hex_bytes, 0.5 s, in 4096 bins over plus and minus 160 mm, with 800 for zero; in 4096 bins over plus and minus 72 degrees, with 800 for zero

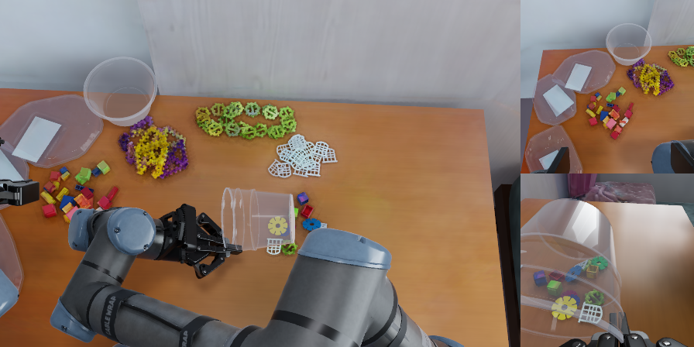R -50 1239 368, 84 54 4, 6 -2 -100, 5. L -397 920 377, 1 87 50, 100 1 -4, 87. Camera 1354, 0 92 39, 100 0 0

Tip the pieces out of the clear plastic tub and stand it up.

F4C540C9E82B497845FF080080080080080080000A
